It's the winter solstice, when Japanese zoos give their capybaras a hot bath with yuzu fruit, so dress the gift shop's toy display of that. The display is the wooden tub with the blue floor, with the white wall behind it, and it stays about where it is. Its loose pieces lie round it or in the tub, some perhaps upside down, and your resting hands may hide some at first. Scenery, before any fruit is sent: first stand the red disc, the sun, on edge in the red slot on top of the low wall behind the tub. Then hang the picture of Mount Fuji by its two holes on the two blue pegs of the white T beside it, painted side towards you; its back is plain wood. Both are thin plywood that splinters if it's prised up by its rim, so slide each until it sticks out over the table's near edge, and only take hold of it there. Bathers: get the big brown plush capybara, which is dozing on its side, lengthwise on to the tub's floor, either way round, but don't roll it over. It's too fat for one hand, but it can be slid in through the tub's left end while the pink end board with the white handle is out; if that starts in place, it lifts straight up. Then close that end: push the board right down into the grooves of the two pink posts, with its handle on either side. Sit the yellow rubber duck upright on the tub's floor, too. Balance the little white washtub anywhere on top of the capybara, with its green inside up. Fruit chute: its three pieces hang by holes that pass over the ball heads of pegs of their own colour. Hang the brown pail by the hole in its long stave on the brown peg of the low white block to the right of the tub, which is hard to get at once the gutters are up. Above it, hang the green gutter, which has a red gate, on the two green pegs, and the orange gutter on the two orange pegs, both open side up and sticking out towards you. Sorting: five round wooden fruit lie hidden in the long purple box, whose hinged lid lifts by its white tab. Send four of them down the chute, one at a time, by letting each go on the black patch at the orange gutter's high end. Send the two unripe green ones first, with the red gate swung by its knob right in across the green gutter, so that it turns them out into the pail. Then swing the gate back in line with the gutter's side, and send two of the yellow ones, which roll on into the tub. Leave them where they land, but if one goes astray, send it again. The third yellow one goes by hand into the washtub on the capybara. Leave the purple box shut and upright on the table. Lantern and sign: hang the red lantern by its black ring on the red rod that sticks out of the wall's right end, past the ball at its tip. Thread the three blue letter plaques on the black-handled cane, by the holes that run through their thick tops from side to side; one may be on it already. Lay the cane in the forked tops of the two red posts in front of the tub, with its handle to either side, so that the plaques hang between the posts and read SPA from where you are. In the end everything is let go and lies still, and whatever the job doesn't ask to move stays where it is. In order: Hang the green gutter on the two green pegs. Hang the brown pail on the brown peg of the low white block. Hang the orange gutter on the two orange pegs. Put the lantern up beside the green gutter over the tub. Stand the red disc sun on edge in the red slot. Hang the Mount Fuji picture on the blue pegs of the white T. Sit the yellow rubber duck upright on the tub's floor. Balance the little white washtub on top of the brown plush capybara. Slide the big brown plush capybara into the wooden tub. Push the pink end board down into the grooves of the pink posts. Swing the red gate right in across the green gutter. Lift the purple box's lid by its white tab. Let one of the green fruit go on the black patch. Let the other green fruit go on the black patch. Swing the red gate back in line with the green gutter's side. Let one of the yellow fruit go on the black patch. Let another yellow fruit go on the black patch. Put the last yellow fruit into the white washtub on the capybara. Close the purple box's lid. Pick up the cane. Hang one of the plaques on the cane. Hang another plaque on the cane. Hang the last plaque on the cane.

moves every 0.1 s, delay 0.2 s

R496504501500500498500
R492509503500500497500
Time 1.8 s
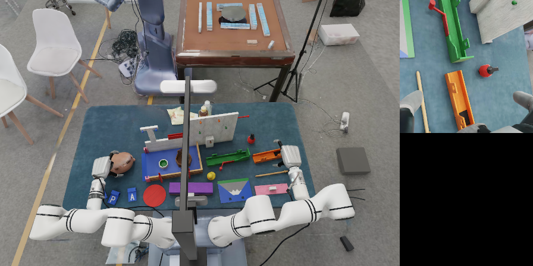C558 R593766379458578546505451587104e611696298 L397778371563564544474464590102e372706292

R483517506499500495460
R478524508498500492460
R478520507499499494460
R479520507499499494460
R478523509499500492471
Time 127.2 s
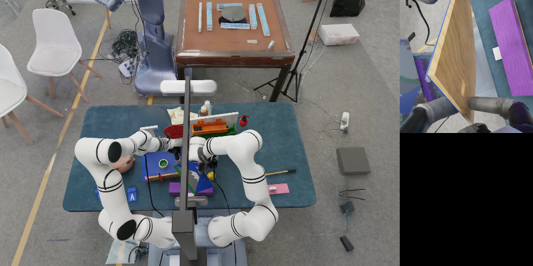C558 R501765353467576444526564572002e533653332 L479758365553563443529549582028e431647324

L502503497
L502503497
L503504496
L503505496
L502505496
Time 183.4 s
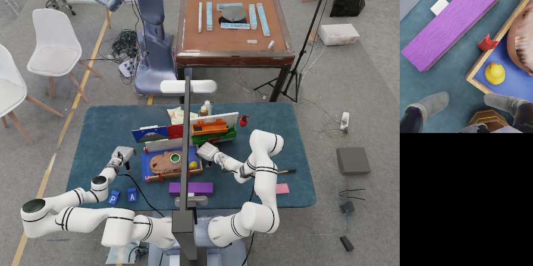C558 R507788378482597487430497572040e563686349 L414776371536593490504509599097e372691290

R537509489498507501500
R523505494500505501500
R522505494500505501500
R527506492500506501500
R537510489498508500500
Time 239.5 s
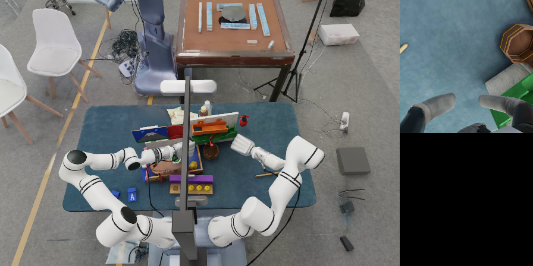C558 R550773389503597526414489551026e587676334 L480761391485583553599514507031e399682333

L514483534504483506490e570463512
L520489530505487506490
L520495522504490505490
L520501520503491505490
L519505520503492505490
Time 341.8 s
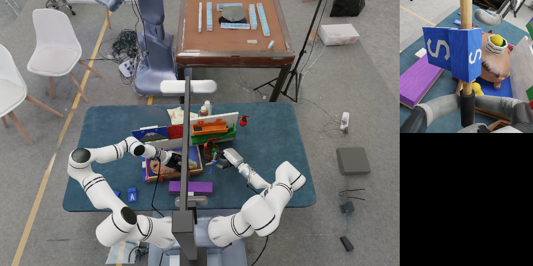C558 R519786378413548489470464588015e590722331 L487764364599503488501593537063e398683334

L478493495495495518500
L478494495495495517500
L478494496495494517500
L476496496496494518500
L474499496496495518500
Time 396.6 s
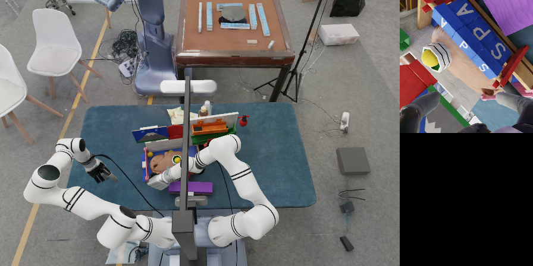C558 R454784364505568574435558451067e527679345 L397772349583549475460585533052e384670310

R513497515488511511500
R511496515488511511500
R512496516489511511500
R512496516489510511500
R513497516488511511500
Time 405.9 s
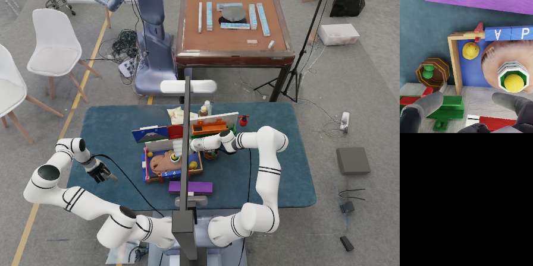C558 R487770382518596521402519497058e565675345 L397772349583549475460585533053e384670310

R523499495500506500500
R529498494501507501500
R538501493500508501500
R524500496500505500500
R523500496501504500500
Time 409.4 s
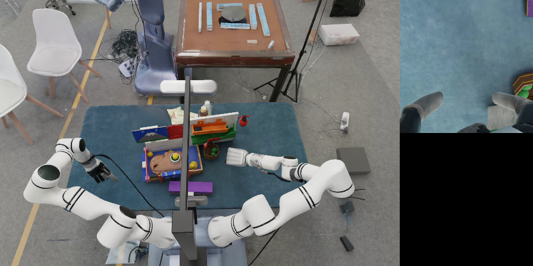C558 R546772370521596517405516525058e603673309 L397772349583549475460585533053e384670310

hold
hold
hold
hold
hold
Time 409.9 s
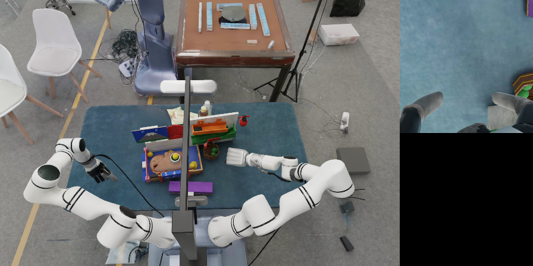C558 R546772370521596517405516525058e603673309 L397772349583549475460585533053e384670310

done
